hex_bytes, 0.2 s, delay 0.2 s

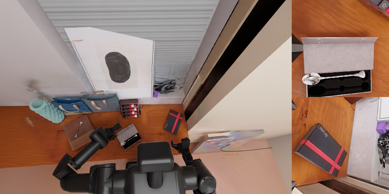R 260 1198 216, -14 59 80, 98 -3 19, 107. L -274 1254 250, 22 97 13, 53 0 -85, 0. Camera 1358, -1 90 45, 100 1 0

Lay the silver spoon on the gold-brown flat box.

80080080080080080000097199F8F58167D07DED48
